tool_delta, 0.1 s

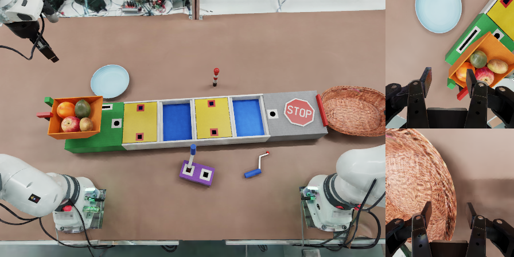R 886 986 419, -50 87 4, 86 50 -8, 56. L -506 645 513, 0 100 0, 66 0 -75, 50. Camera 1036, -2 94 34, 100 2 0

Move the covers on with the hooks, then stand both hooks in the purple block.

R500498472500500501501 L506518508496500491505
